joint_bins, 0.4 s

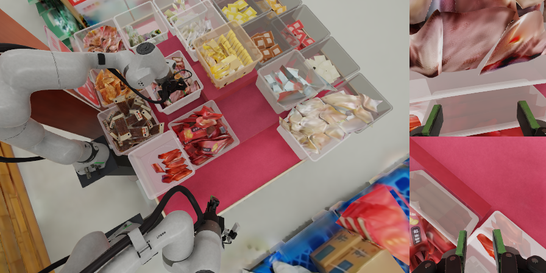R joints -4 -16 -6 -145 34 139 21, 486 -291 236, 30 35 -89, -73 -51 -44, 33. L joints 40 13 -38 -120 -5 136 -80, 599 262 181, 10 -20 -97, 99 -2 11, 85. Camera 531 -180 1072, 9 19 -98, 86 -50 -2

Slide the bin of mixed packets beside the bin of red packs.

125 123 126 128 124 122 128 91 125 136 132 139 135 118 120 255
